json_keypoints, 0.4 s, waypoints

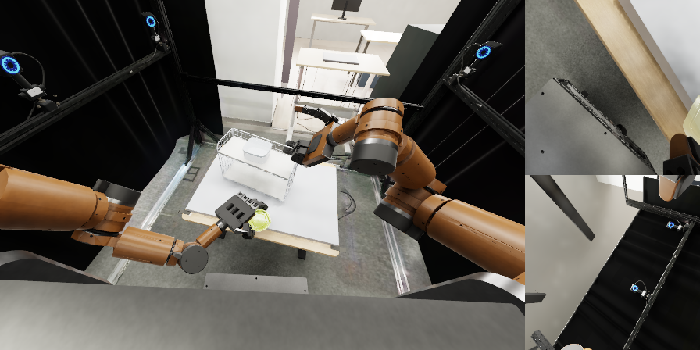R 657 -99 461, 47 80 37, 9 -46 88, 150, tips -95 -45 167, -184 -205 112, -161 -230 106, -37 -90 43, -19 -109 36. L 465 25 41, -8 -25 -97, 100 -6 -6, 81, tips -91 65 155, -136 160 142, -99 170 151, -37 90 43, -18 109 35. Base. Head 0 50. Camera 96 -4 835, 64 0 -77, 4 -100 3
{"right": {"points": [600.5, -195.4, 416.8, 649.7, -60.3, 385.8, 665.2, -138.5, 536.0], "thumb": [-95.1, -45.3, 167.4], "index": [-183.7, -205.2, 112.2], "middle": [-161.5, -230.0, 105.8], "ring": [-37.0, -90.1, 43.1], "little": [-18.6, -109.0, 35.6]}, "left": {"points": [473.8, 55.2, 157.0, 515.2, 22.5, 38.0, 414.4, 28.5, 44.3], "thumb": [-90.5, 65.5, 155.4], "index": [-135.7, 160.4, 141.7], "middle": [-99.4, 169.8, 150.9], "ring": [-36.6, 90.3, 43.2], "little": [-18.3, 109.1, 34.9]}, "base": [0.0, 0.0, 0.000], "head": [0.000, 0.870]}

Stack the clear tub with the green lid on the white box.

{"right": {"points": [600.6, -195.5, 416.9, 649.7, -60.4, 385.8, 665.2, -138.6, 536.0], "thumb": [-94.9, -45.3, 167.4], "index": [-183.7, -205.2, 112.1], "middle": [-161.6, -229.9, 105.3], "ring": [-37.3, -90.3, 42.8], "little": [-18.8, -109.2, 35.5]}, "left": {"points": [537.4, 83.2, 301.1, 575.8, 47.7, 182.1, 476.9, 59.1, 188.6], "thumb": [-90.4, 65.5, 155.4], "index": [-135.6, 160.1, 141.1], "ring": [-36.7, 90.5, 43.1], "little": [-18.7, 109.3, 34.3]}, "base": [-0.2, -0.1, 0.000]}
